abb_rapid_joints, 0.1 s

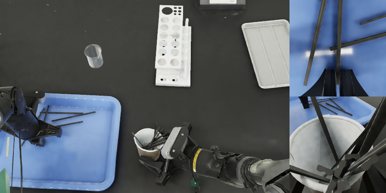R joints 31 119 -43 -44 -51 18, 311 22 44, 37 83 -41, 91 -41 -2, 54. L joints 5 112 -65 0 50 10, 335 324 15, 0 0 -100, -9 -100 0, 3. Camera 5 -3 862, 48 5 -87, 4 -100 -4
T_ROB_R: MoveAbsJ [30.7,118.6,-42.6,-43.8,-50.6,18.1], vmax, fine, tool0;
T_ROB_R: g_MoveTo 54.4;
T_ROB_L: MoveAbsJ [5.2,111.7,-64.9,0.2,50.4,10.3], vmax, fine, tool0;
T_ROB_L: g_MoveTo 2.9;

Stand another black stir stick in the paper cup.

T_ROB_R: g_MoveTo 53.6;
T_ROB_L: MoveAbsJ [5.2,108.1,-68.4,0.2,57.4,10.3], vmax, fine, tool0;
T_ROB_L: g_MoveTo 1.0;
